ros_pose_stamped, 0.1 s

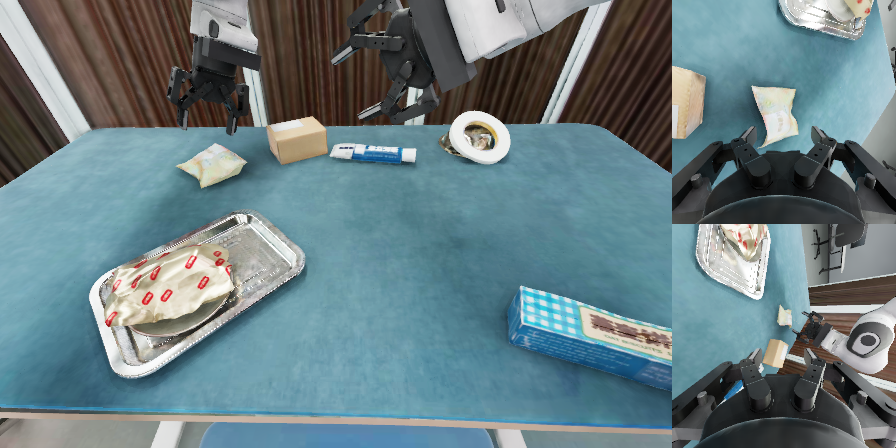R 501 -26 209, 42 73 -54, 27 47 84, 66. L 644 264 88, -28 29 -91, -62 67 41, 85. Camera 82 -22 335, 75 5 -66, 4 -100 -3
right_pose: {position: {x: 0.5010, y: -0.0260, z: 0.2089}, orientation: {x: 0.227, y: 0.848, z: 0.463, w: 0.124}}
right_gripper: {position: 0.0663}
left_pose: {position: {x: 0.6439, y: 0.2642, z: 0.0876}, orientation: {x: 0.358, y: -0.910, z: -0.193, w: 0.079}}
left_gripper: {position: 0.0850}

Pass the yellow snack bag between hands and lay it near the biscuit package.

right_pose: {position: {x: 0.5008, y: -0.0263, z: 0.2090}, orientation: {x: 0.227, y: 0.848, z: 0.463, w: 0.124}}
right_gripper: {position: 0.0664}
left_pose: {position: {x: 0.6442, y: 0.2641, z: 0.0852}, orientation: {x: 0.359, y: -0.910, z: -0.192, w: 0.079}}
